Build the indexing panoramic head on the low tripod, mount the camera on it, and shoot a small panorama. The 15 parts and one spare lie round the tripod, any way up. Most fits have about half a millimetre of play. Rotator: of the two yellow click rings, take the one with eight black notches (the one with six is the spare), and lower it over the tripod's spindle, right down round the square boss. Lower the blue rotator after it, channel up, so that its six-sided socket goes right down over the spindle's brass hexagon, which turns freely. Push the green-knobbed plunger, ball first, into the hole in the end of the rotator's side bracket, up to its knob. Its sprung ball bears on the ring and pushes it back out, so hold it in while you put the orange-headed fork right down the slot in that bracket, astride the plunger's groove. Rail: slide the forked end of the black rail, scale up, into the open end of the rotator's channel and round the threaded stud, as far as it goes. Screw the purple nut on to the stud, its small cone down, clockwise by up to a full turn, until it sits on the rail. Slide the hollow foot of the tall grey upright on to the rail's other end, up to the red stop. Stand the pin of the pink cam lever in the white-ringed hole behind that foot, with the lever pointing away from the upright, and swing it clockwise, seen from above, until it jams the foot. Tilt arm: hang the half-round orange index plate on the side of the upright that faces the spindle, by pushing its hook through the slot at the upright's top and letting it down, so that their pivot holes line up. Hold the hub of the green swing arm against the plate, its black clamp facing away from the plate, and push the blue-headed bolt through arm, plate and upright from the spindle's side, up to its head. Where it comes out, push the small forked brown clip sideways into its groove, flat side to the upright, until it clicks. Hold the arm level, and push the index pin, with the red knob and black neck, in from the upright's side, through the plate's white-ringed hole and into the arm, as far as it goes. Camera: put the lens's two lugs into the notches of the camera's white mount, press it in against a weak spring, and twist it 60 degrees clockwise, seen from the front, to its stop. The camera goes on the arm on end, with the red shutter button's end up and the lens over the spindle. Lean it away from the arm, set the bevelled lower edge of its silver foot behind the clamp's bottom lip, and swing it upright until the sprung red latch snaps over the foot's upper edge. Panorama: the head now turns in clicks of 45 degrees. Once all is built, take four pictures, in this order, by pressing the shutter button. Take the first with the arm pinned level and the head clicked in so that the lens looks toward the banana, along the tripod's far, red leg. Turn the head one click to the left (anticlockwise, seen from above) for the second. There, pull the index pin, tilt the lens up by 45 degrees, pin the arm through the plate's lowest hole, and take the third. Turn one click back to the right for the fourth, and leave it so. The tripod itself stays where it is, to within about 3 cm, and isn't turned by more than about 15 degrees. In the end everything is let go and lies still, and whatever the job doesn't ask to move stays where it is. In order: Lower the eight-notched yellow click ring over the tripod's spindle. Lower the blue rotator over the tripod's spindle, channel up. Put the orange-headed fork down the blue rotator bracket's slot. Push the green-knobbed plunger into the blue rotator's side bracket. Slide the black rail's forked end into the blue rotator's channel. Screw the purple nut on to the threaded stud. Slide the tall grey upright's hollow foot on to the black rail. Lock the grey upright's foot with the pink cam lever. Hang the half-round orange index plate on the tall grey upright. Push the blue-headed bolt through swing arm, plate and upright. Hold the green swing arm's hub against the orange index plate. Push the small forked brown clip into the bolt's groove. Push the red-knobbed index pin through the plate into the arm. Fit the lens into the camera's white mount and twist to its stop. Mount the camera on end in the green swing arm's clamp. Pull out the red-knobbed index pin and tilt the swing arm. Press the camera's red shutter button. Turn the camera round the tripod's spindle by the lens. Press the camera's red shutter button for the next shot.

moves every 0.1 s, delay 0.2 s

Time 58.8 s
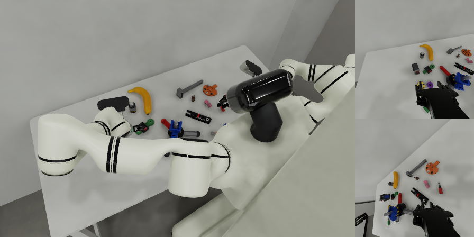C556 R549734422440579512580560509023e645653394 L453717379495587548598495519057e443608304

R501502497497503501500 L494507494500502500500
R499501497497503501500 L494506497501502501500
R500501498497504502500 L494503500502503501500
R501502497498503501500 L496504498501503500500
R501501498 L497501499
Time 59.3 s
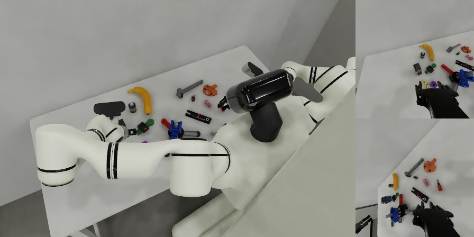C556 R549734421438578512578562500023e646654392 L449719378496586551599497512057e443611300

L498499502e500504496
L499499502e500504496
L500502498
hold
hold
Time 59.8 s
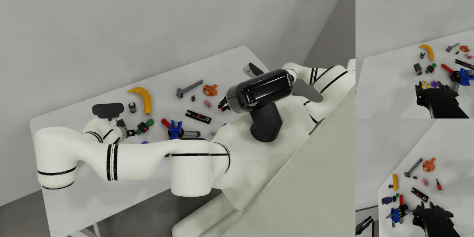C556 R549735420438577512578563498023e646654390 L448720378497585552600498510057e443611299

hold
R501502496495507503500 L493506498502505502500
R502504492490513505500 L486513496503509503500
R503506488488514505500 L489510495502504501500
R502505489488514506500 L498499504
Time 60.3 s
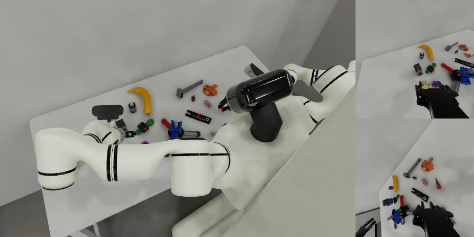C556 R550735419437577513576564489023e647655388 L446722377498585553600499504057e443612299

R502505489488514506500 L502499503
R503506490488515506500
R503506490488514506500
R504506490487514506500
R504506491487514505500
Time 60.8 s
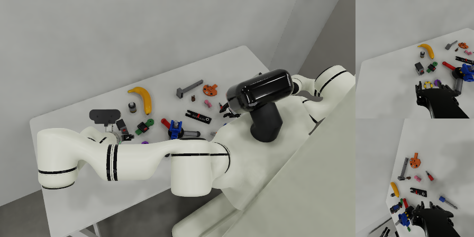C556 R550737414432572513562566457023e650659379 L445723377499584555600499503057e443612299

R504506491487514505500
R503506491487514506500 Le500505494
R504506491487514506500 Le500506493
R504506491487514506500 L500502496
R504506491487513506500
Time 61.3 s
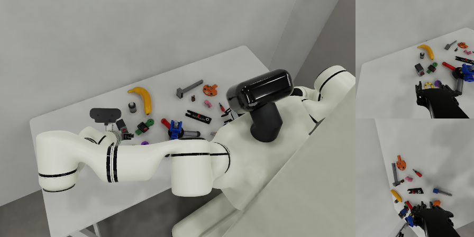C556 R552740409428568514541558429023e651662370 L445723377499584555600501501057e443613298

R504506491487513505500 L500498503
R504506491486513505500
R503506490486513506500
R504506490486513506500
R503506489485512506500 Le500505494
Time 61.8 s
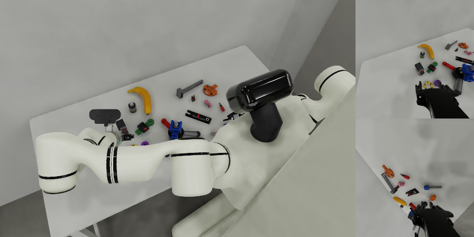C556 R553742404424564515517541410023e651664362 L445723377499584555600500502057e443614298

R503507490485512506500 Le500506493
R503506489486512506500 L500502497
R503506489486511506500
R502508490486511506500 L499498502
R501509492487510505500
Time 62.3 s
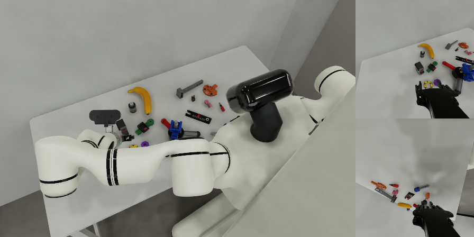C556 R555745399421559516493517402023e649666353 L445723377499584554600499503057e443615297

R500506494492506503500
R499506499497502501500
R498507500
R497507501 Le500505495
R496506501499501501500 Le500505495
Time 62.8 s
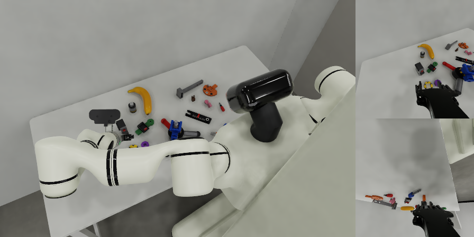C556 R555749396419557516481501402023e646669349 L445723377499584555600499502057e443615296

R496507501 L501502497
R496507500
R497504501 L500498502
R498501501
hold
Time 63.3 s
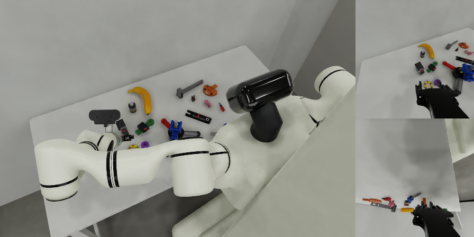C556 R554752396419556516480500402023e644671349 L445723377499584555600499503057e443616295

hold
hold
hold
hold
hold
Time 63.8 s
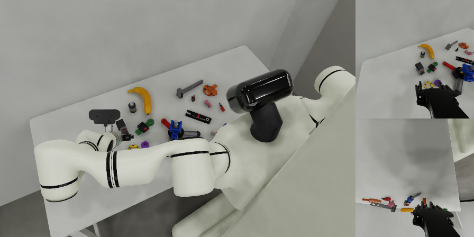C556 R553752396419556516480500402023e643672349 L444723377499584555600500503057e443616295

R498501501
R495502501
R494503501
R494503501
R494503501
R494503501
R494503501
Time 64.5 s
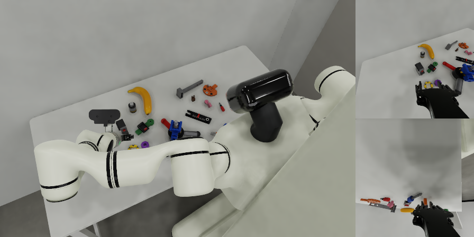C556 R551753397419556516480500402023e642673350 L445723377499584555600499502057e443616295

R494503501
R495503500
R494503501
R494504501
R494503501
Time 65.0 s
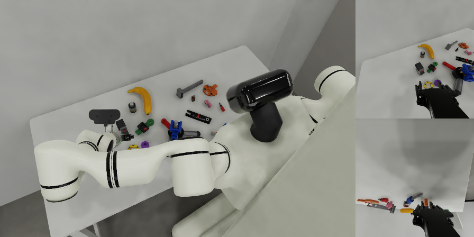C556 R548754397419556516480500402023e640674352 L445723377499584555600499502057e443616295

R496502500
R497502500
R498503500
R498502500
R498502501
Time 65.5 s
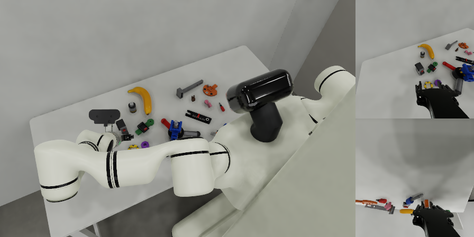C556 R546755397419556516480500402023e639675353 L445723377499584555600499502057e443616295

R498502500
R498501500
hold
hold
hold
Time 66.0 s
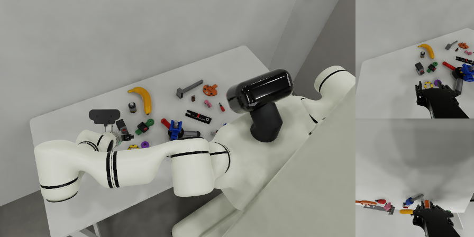C556 R545756398419556516480500402023e638676353 L445723377499584555600499502057e443616295

hold
R500501500500501500477
R500500500500501500477
R501500499500500500489
R501501500500500500490
R501500500500500500490
R501500500500500500490
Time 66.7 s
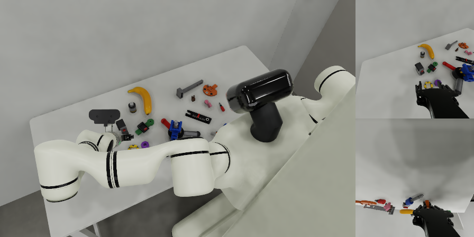C556 R545756398419556517480500402011e638676353 L445723377499584555600499502057e443616295

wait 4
R500491501 L502502497500497500500
R500481501501500500490 L504504494500494499500
R499480504508495497490 L509513484499490497470
R501485506513492495490 L510515481500485496470
R499488509515490494490 L513517478500483495481
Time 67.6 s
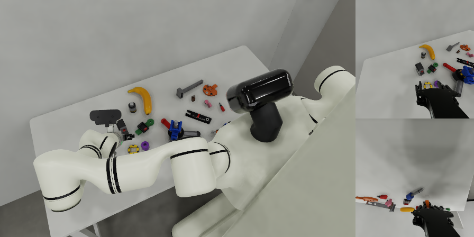C556 R545752398419556517481502402011e641674354 L445723376496583556600498509052e444621290

R498492508515490494490 L514518477500483495500
R498492510516489494490 L515516479502483495500
R498492509515489494490 L515515480503483494500
R497491510516488494490 L514515480503482494500
R497491510516488494490 L514514482503482495500
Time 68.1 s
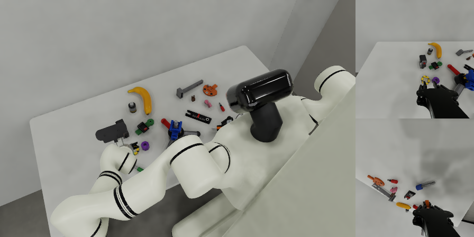C556 R545747401423561518499528404011e646669361 L451729367486582555592490539028e454640275

R497491509515488494490 L515514482504483495500
R497491508515488494490 L514513483504483495500
R497492507515489494490 L513513482505482494500
R496492506514489494490 L514512484506482494500
R496492505513488494490 L513513483506483495500
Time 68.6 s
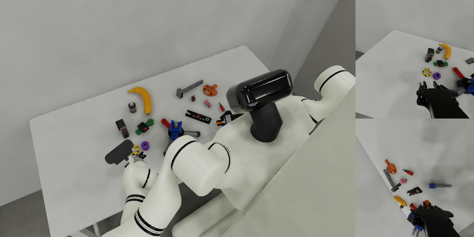C556 R545744407427565520523552418011e647667367 L457736358475580555574479564028e474655263

R496492507513488494490 L513513483506483495500
R496492508514488494490 L512516483506483495500
R496492507514488494490 L512518485506485495500
R497492507513488494490 L507521493504491497500
R497491508512488494490 L502522500501496498500
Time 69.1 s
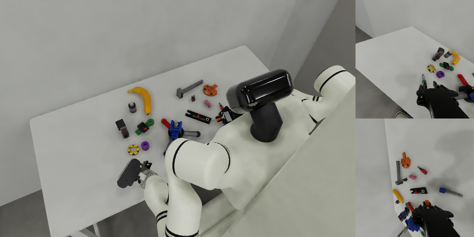C556 R544741410430568522546566440011e646668369 L462742350465576555550466580028e499662257

R497494505508492496490 L499512504
R497494506509492496490 L499503504
R497494506511489494490
R496491507513487494490
R496491507513487493490
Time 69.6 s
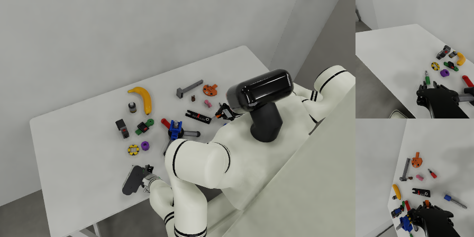C556 R544738413434571523562569462011e646667373 L463749349464576554544463582028e507665259

R498495504507492496490
R497494504506493497490
R498495505508491495490
R496494505508491496490
R497494504508491496490
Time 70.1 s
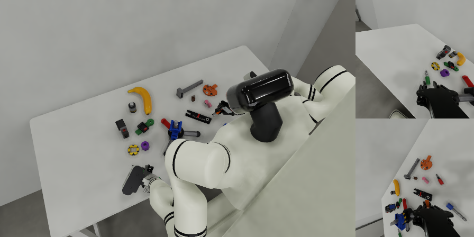C556 R544736417437574524573567486011e645665380 L463749349464576554544463582028e506665259

R498494504508491495490
R497494505508491496490
R497496503505495498490
R498498500
R498499499
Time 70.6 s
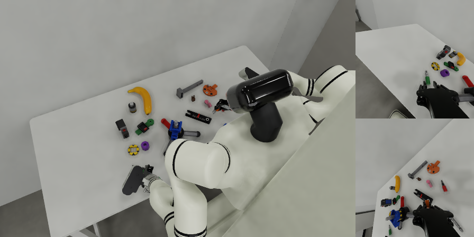C556 R543734419440576525579561505011e644662385 L463749349464576554544463582028e506665259

R498499499
R498499499
R498499499
R498499499
hold
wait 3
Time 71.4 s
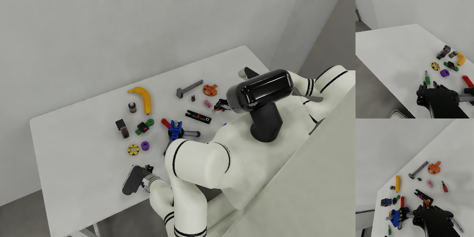C556 R543733419439575525579561506011e643663385 L463749349464576554544463582028e506665259

L499502501
L498504503
L498504504
L498504505
L498505505501501500500
L499505504
L498505503
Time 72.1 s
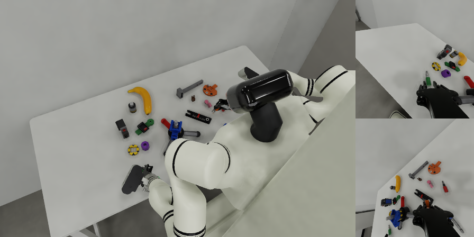C556 R543733419439575525579561506011e643663385 L462751351464576554544463582028e506666260

L498505504
L498504505
L499503504
L499502502
L500502502
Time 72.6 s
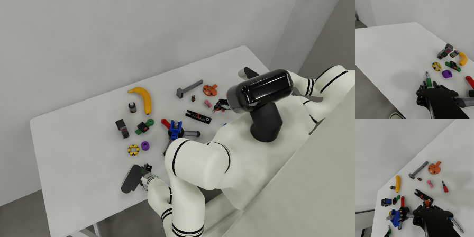C556 R543733419439575525579561506011e643663385 L461754353464576555545463581028e504668262

L499502502
L499502502
L499502501
L500502501
L500502501
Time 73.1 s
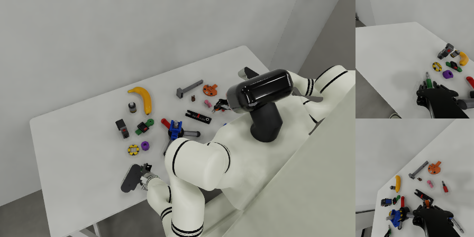C556 R543733419439575525579561506011e643663385 L460755353464576555545463581028e504669263

L500502500
L500502499
L500500500
hold
hold
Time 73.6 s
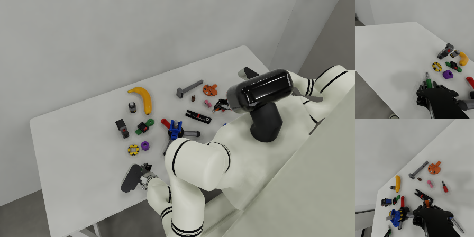C556 R543733419439575525579561506011e643663385 L460755354464575555545462581027e504669264

hold
hold
L500500500500500500473
L500500500500500500473
L500500500501500500484
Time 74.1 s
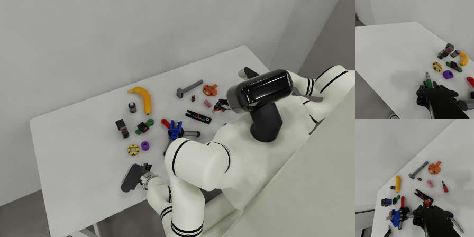C556 R543733419439575525579561506011e643663385 L460755354464576555545462581022e504669264

L500500500501500500484
L500501499500500500484
hold
hold
hold
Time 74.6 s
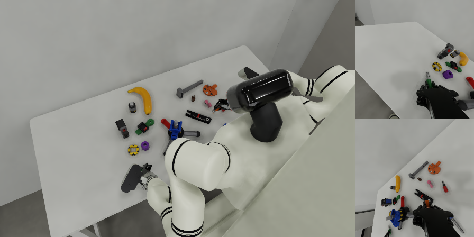C556 R543733419439575525579561506011e643663386 L460755354465575555545462581017e503668263

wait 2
R496497497501497499490 L499490500
R493493494503494497490 L499481500500501500490
R486487490506490496490 L496484499501509497490
R481484487508487495490 L493491497502515495490
R476480484509484495490 L486494495502517497490
R475479484510483495490 L490498497503518496490
R475479485510484495490 L494497499503519496490
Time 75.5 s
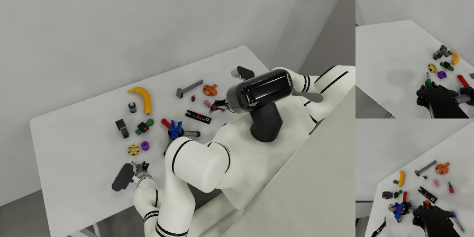C556 R537728414441578522581554524011e638662392 L459749354477575562552456573017e487660260

R476480484510484495490 L498494502502519497490
R475480484510483495490 L506492507502518497490
R475480483509483495490 L511491510502518497490
R475484483509483496490 L518491512502519496490
R475489482509482496490 L521490514503519496490
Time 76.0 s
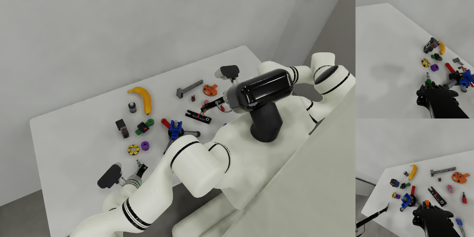C556 R525718406443580519574539554011e622660405 L463748354506573568568447551017e459645269

R476497483509483495490 L524489515504519496490
R476503484509484495490 L526490514504518496490
R476507483508483496490 L527491514505518496490
R476508482508483496490 L529492514506518495490
R476508482508484496490 L531492513507517494490e502516517
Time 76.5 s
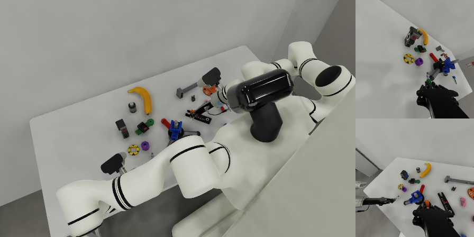C556 R513716398445582515556523580011e603655412 L476744360534568565575439525017e449640284

R476508482508483496490 L531492513508517494490e505520513
R477508483507484497490 L528496508507514495490
R480507485506486498490 L522496509505510495490
R485506488504490498490 L515496508504507497490
R489505491503492498490 L510499507502504498490e505510503
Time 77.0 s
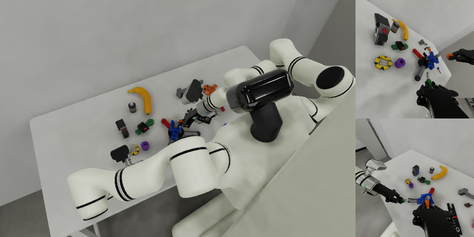C556 R502721390447584511531507595011e588653412 L489741365557556560572430497017e449647293

R491505493503493498490 L507500507e505508500
R492505494502494499490 L505501505
R494504495502496499490 L504501504
R497506497 L502499504
R498507499501498500490 L502499502
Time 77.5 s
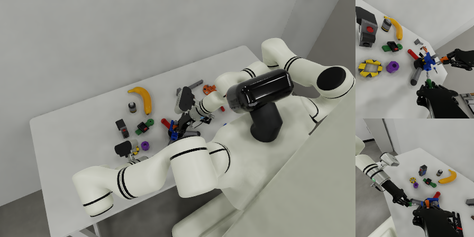C556 R497723386448585509518500598011e581651410 L493740369561553558570429492017e451651296

R499508500
R499508500 Le503505496
R499505500 Le504505495
R500502500 L503501497
hold
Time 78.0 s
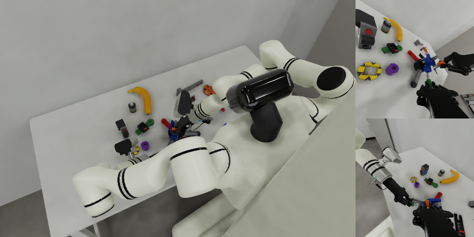C556 R496726385448585509516499599011e580652409 L493740370561553559570429491017e451651296

hold
hold
hold
hold
hold
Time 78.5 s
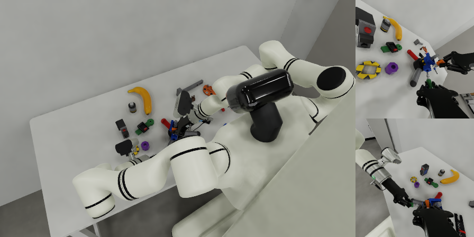C556 R496727385448585509516499599011e580653409 L493740370562553558570429491017e451651295

hold
L500500503500501500490
L500500505
L500500507
L501501507
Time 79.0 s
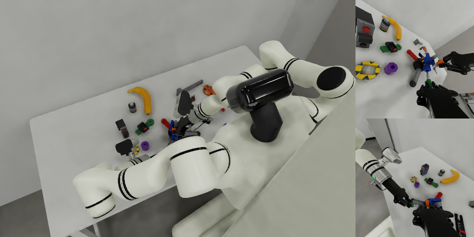C556 R496727385448585509516499599011e580653409 L494740370562553558569429491017e452652296

L500501507
L500501507
L499501504
L499502501
L498502500
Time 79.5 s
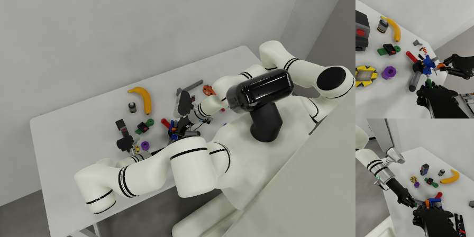C556 R496727385448585509516499599011e580653409 L494739374562553558569428490017e452652298

hold
L499501501
L500501501
L500500502
L500501502
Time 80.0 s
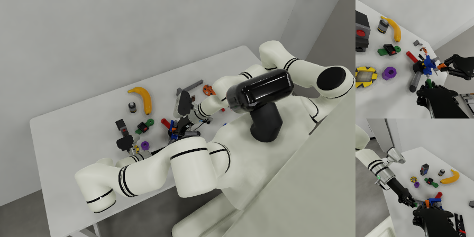C556 R496727385448585509516499599011e580653409 L494740374562553558569429490017e452652299

L500500502
L500500502
L500501503
L500501504
L500500504
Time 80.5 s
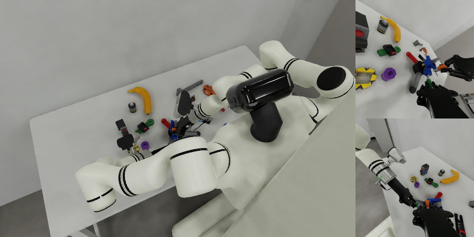C556 R496727385448585509516499599011e580653409 L494740375562553558569429491017e452652299

L500500504
L500500505
L500500505
L500501504
L500501504
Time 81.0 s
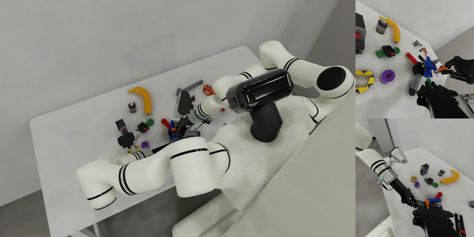C556 R496727385448585509516499599011e580653409 L495740377562553558569429490017e452653301

L500500504
L499500504
L499500503
L500500503
L501500504
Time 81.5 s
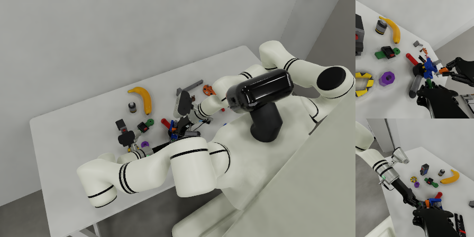C556 R496727385448585509516499599011e580653409 L495740378562553558570429491017e452653302

L501500504
L501499504
L500499504
L500499503
L500499502
